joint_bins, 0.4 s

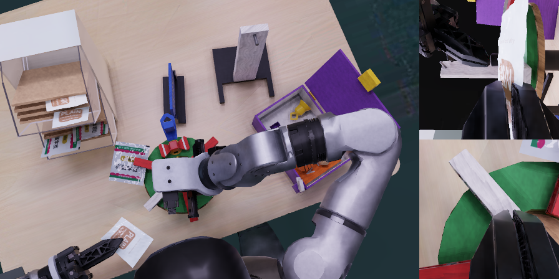R joints -89 -65 77 -40 98 42 -10, 196 5 146, 15 62 -77, 97 -24 -1, 0. L joints 8 66 -5 -2 88 -65 63, 136 122 128, 16 -99 0, 0 0 -100, 2. Camera 93 -26 968, 19 -7 -98, -34 -94 0

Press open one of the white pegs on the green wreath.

131 131 130 128 125 127 126 0 75 125 96 160 161 113 159 0
